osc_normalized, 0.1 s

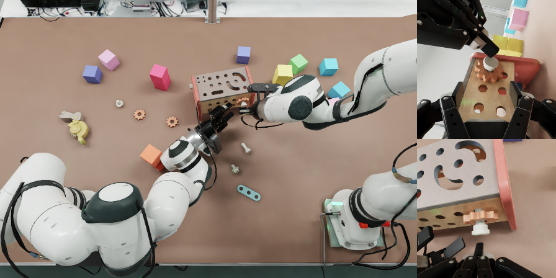R 377 -125 117, 41 30 -86, 15 -95 -26, 0. L 389 -64 109, 66 -75 7, -11 -19 -98, 68. Camera -87 27 1040, 35 0 -94, 0 -100 0

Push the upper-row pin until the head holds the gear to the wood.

[0.015, -0.004, 0.001, -0.002, -0.004, -0.001, 1.00, -0.005, -0.002, -0.004, 0.000, 0.000, 0.000, -0.52]
